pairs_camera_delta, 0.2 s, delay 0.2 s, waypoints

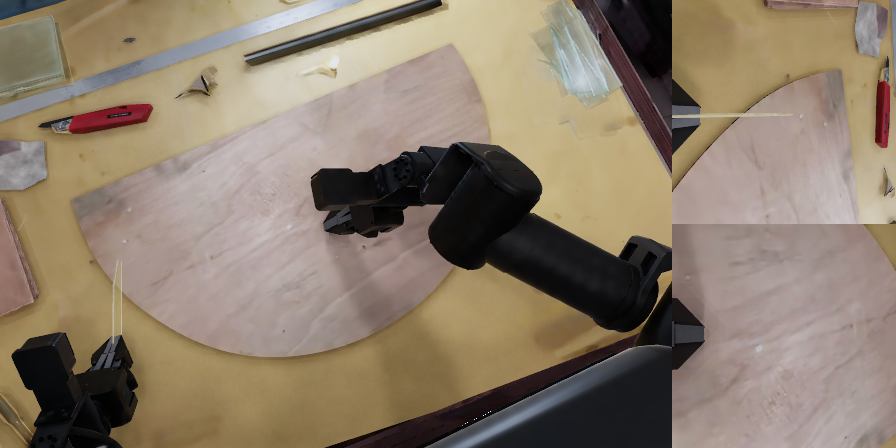R 0 0 827, -55 31 78, -20 -95 23, 0. L -299 171 739, -10 -42 90, 98 -20 2, 2. Camera 822, 0 -25 -97

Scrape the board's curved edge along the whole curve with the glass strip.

R: position x=+6 y=+6 z=+9 rotation rx=-0.7 ry=+1.3 rz=-0.1 | L: position x=-14 y=-2 z=-1 rotation rx=-0.3 ry=-2.0 rz=-0.7 grip=-2
